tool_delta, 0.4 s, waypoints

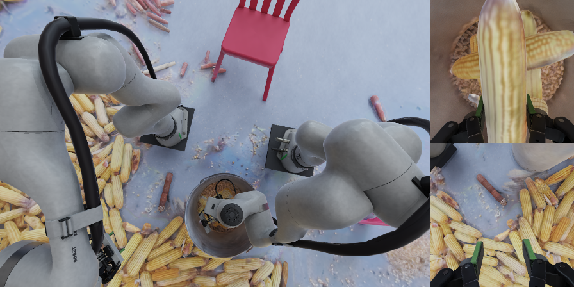R -317 685 -179, 14 97 22, 60 9 -79, 58. L 43 988 -108, -2 100 -6, -48 4 87, 54. Camera 1145, 0 98 20, 100 0 0

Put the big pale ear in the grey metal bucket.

R500499500500500500501 L509506509499503501460
